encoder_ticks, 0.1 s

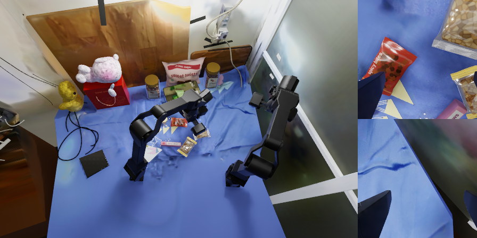R joints -25 79 74 -58 0 0, 293 -371 206, 41 -20 -89, -44 -90 0, 69. L joints -44 108 83 -63 -3 12, 260 -11 83, 6 2 -100, -83 -55 -6, 86. Camera -192 17 963, 47 3 -88, 6 -100 0
1760,2942,2890,1382,2053,2052,69,1546,3278,2988,1332,2016,2188,86

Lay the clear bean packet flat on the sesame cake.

1760,2942,2890,1382,2053,2052,69,1483,3384,3098,1300,2030,2245,86
